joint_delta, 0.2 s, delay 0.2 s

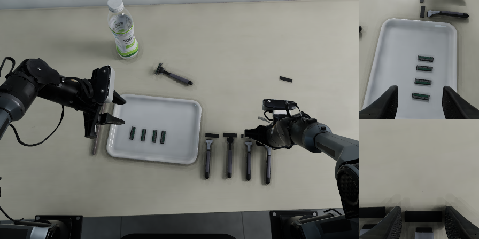R joints 11 96 -32 -8 22 26, 253 -269 14, 20 -3 -98, -14 -99 0, 46. L joints -5 95 -60 -43 66 106, 283 133 167, -1 -62 -78, -100 3 -2, 48. Camera -6 -13 863, 36 0 -93, -2 -100 -1

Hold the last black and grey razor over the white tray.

R530461440512596469499 L500500500500500500499
